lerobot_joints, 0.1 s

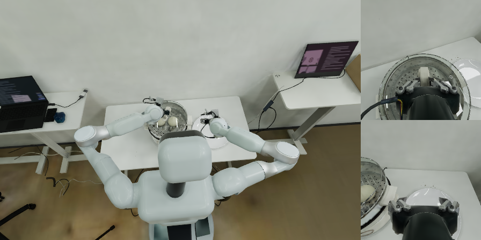R joints 18 18 -61 122 119 -23 56, 525 -269 268, 67 0 -74, 0 -100 0, 90. L joints -30 -54 64 -103 -131 32 -57, 588 18 311, 57 -23 -79, -39 -92 -1, 22. Camera -189 -23 1461, 52 -4 -86, -9 -100 -2
{"right_j1.pos": 18.4, "right_j2.pos": 17.9, "right_j3.pos": -61.3, "right_j4.pos": 122.0, "right_j5.pos": 119.4, "right_j6.pos": -23.1, "right_j7.pos": 55.8, "right_grip.pos": 100, "left_j1.pos": -29.9, "left_j2.pos": -54.0, "left_j3.pos": 63.7, "left_j4.pos": -103.3, "left_j5.pos": -131.2, "left_j6.pos": 31.5, "left_j7.pos": -56.5, "left_grip.pos": 24}

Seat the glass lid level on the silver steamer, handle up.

{"right_j1.pos": 18.4, "right_j2.pos": 17.9, "right_j3.pos": -61.3, "right_j4.pos": 122.0, "right_j5.pos": 119.4, "right_j6.pos": -23.1, "right_j7.pos": 55.8, "right_grip.pos": 100, "left_j1.pos": -29.1, "left_j2.pos": -54.5, "left_j3.pos": 64.4, "left_j4.pos": -102.7, "left_j5.pos": -130.3, "left_j6.pos": 31.3, "left_j7.pos": -56.3, "left_grip.pos": 0}
